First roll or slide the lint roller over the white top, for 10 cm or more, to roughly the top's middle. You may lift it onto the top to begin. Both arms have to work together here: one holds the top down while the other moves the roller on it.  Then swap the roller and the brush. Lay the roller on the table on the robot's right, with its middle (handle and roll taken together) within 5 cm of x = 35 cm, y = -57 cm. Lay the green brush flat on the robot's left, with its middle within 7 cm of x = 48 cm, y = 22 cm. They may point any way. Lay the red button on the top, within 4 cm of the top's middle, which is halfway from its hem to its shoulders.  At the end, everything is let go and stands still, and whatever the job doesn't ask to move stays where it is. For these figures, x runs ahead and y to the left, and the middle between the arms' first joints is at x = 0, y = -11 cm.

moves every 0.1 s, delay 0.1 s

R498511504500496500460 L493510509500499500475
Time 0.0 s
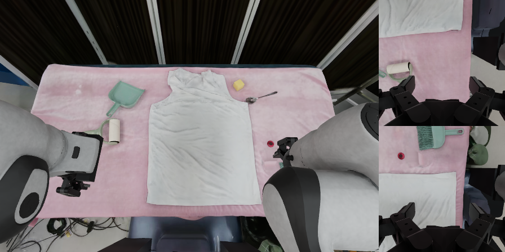C569 R561638270501600498500498400085e557553153 L436638274497600500495499400085e433554155

R497522508500491500460 L486519517500498500475
R495533512500487500460 L479529525500497500478
R494541513499486500460 L474537530499497500488
R494545514498485500460 L472541531
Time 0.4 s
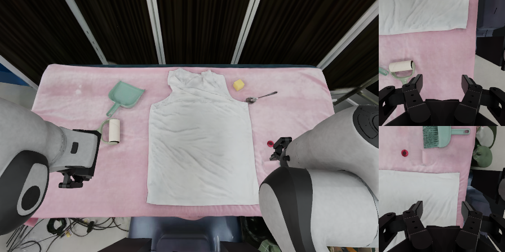C569 R560642272501600500507500400056e557552155 L433641278498600501498501400061e433552159

R495545514498484500460 L472541532498498500500
R496544514498484500460 L472540532
R497544515499484500469 L472537533498499501500
R497544515499484500478 L472536534498499501500
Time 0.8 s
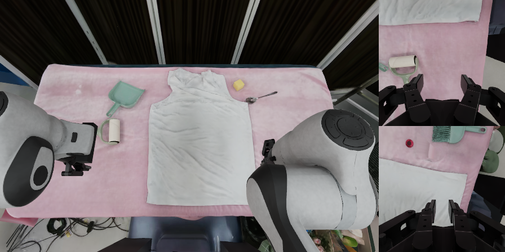C569 R558653276500600500521500402017e558549164 L426652286499600501501501400060e433547172

R497544514499484500488 L473536535498498501500
R497544514498484500500 L472537535
R497544514498484499500 L472538535498499500500
R497544515498484499500 L471539535499499500500
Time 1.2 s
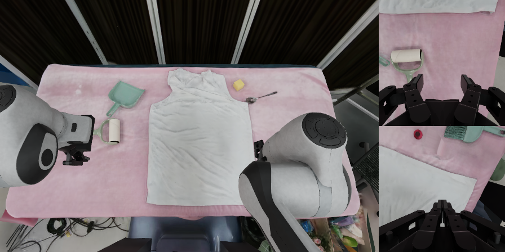C569 R556664281500600501536501407001e559546175 L419661294499600500504500400060e432545187

R497545515499484499499 L472539536499498500500
R497545515499484499499 L473539536
R498545515499484499499 L474539536499498500500
R498544516498484499499 L475539536499498499500
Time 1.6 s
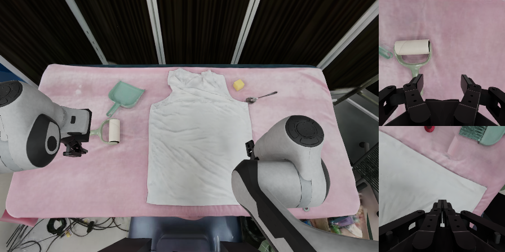C569 R555675284500600501549501413001e559545187 L412670302498600500506500400060e430546203

R497544517498484499499 L475539536499498499500
R499533514498488499499 L481530527
R499531514499489500499 L482529526499499499500
R499529513499489500499 L484526524
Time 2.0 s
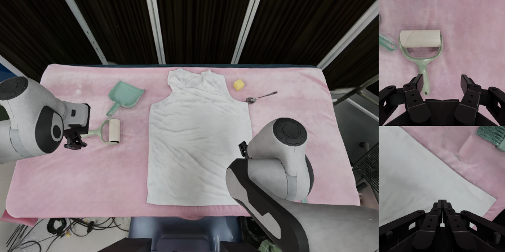C569 R554685287500600501560501420001e558546199 L405679310498600499509500400060e429549216

R498528513499490500499 L485524523500499499500
R498523510499493500499 L488520518
R498521509499494500499 L489518516
R498519509499495500499 L491517515500499499500
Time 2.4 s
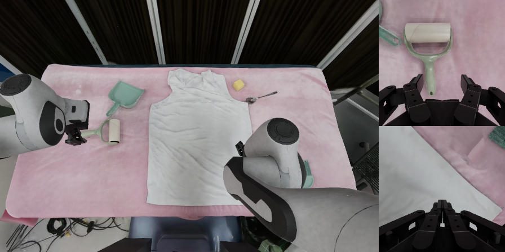C569 R553690290500600501567501426001e558547207 L402684315498600499510499401060e427552224

R498517508499495500499 L491515514
R498516507499495501499 L491515513
R498516507499496501499 L492514511
R498515506499496501499 L492513511
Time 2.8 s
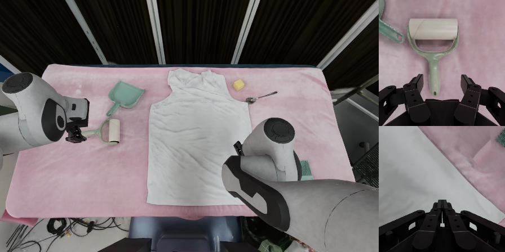C569 R553693291500600501570500429001e557548211 L400687318498600499511499401060e427554228

R498515506499497500499 L493513510
R498515506499497500499 L493513510500500498500
R498513505 L495511508
R498510504 L496509507
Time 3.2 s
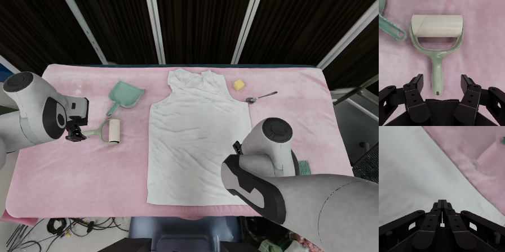C569 R553696292500600500572500431001e557549214 L398689320498600498512499401060e426555231

R498508503 L498508505
R498507503 L499506504
R498506503 L499506503
R499507502 L499505503
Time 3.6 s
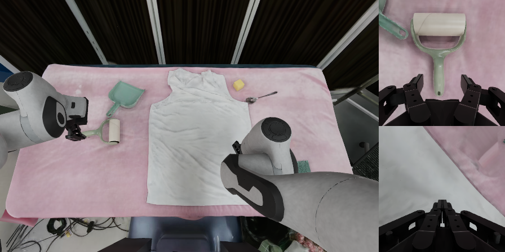C569 R553696293500600500573500431001e557550215 L397690320499600498512499401060e426556232

R499506502 L499505503
R500505501 L499504502
R500503501 L500503502
hold
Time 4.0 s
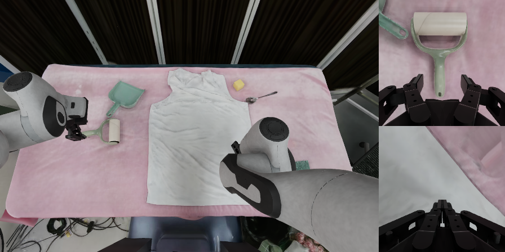C569 R552698293500600500573500432001e556550217 L397691321500600498512498401060e426557233

hold
hold
hold
hold
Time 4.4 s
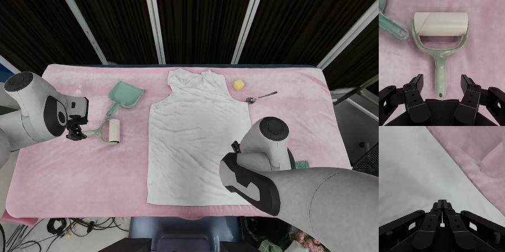C569 R552698293500600500573500432001e556551218 L397691321500600498511498401060e425557234

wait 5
R500511499 L500506499
R500522499 L500513500
R500523499 L500513500
R500527498 L500519500500499500500
R500526498 L500523500
R499523499 L499525500
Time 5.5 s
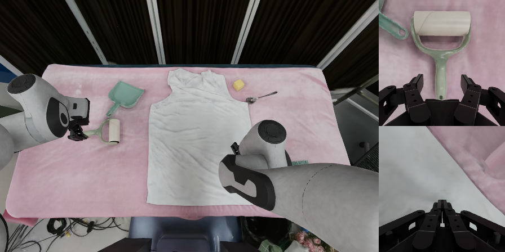C569 R553703293500600500573500432001e556552222 L397694322500600499512499401060e425558236

R499519500 L499524500
R498515501 L499521501
R498510502 L499514501
R498509503 L499511502
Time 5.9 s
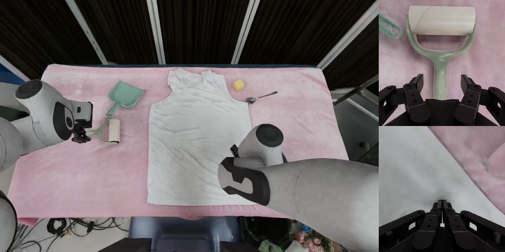C569 R553708292500600500573500432001e555554226 L397700321500600499513499401060e425560239

R497508503 L499510503
R497509503 L499511503
R497509503 L499512504
R497510503 L498513503
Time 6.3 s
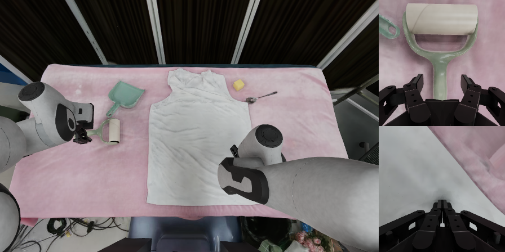C569 R553709292500600500573500432001e555555227 L397703321500600499513499401060e424562240

R497509503 L498510503
R497509503 L498507503
R497509503 L499505503
R497509503 L499503503
